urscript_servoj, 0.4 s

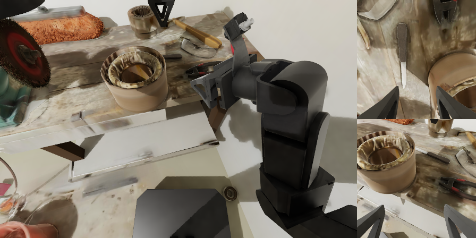R joints -16 7 19 -134 -26 3 85, 470 -42 153, 66 57 -49, 65 -76 -1, 74. L joints 94 -10 -95 42 96 -50 -90, 697 71 170, -1 -1 -100, -99 -15 1, 46. Torso joints 20. Base. Camera 217 26 392, 50 -1 -86, -1 -100 1
servoj([-0.2794, 0.1163, 0.3360, -2.3423, -0.4529, 0.0589, 1.4878]) # right
rq_move(67) # right
servoj([1.6331, -0.1820, -1.6595, 0.7397, 1.6713, -0.8694, -1.5628]) # left
rq_move(139) # left
set_torso([0.020])
set_base([0.000, 0.000, 0.0000])

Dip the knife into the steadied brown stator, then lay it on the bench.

rq_move(64) # right
rq_move(136) # left
set_base([0.019, 0.002, -0.0108])
